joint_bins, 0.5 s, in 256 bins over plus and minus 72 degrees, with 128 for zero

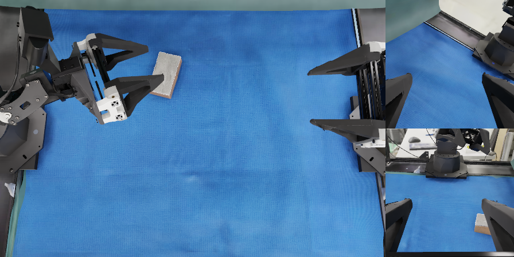R joints -1 -52 70 -2 -16 -2, 3 -182 281, 0 100 -4, 100 0 4, 69. L joints -6 -23 54 -56 -41 25, 62 87 260, 39 -91 -16, -84 -42 34, 69. Camera -135 8 676, 21 0 -98, 1 -100 0

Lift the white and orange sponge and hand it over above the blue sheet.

128 128 128 128 128 128 255 125 154 113 89 109 145 255
